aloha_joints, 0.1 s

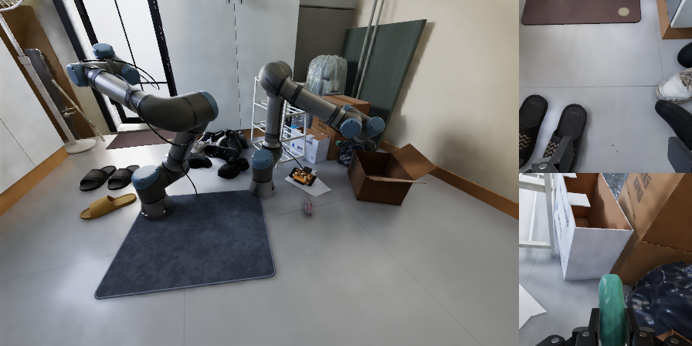R joints -40 -87 110 -87 -46 -148, 0 -783 229, 76 -21 -62, -2 -95 31, 25. L joints -46 -54 -110 -84 73 41, 375 345 425, 49 3 -87, 0 -100 -3, 88. Camera -847 3 700, 80 -25 -54, -30 -95 0
[-0.796, -0.937, -1.928, -1.459, 1.272, 0.711, 1.00, -0.695, -1.519, 1.927, -1.519, -0.796, -2.588, 0.29]

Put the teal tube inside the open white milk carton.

[-0.796, -0.937, -1.928, -1.459, 1.272, 0.711, 1.00, -0.616, -1.542, 1.842, -1.445, -0.794, -2.661, 0.00]
